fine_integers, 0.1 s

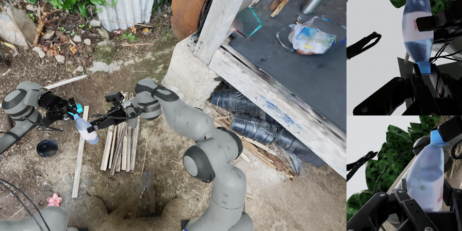R 403 196 377, -57 78 23, 39 51 -76, 49. L 456 248 405, -58 -75 31, 75 -64 -16, 20. Camera 5 11 1241, 47 -17 -87, -8 -98 15
40321,19628,37732,-10624,-8070,-311,4857,45602,24767,40482,13440,8102,-20044,1952

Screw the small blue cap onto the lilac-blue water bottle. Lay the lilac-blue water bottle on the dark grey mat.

40585,19830,37732,-10710,-8039,-327,785,45235,24672,40362,13607,8003,-20045,4607
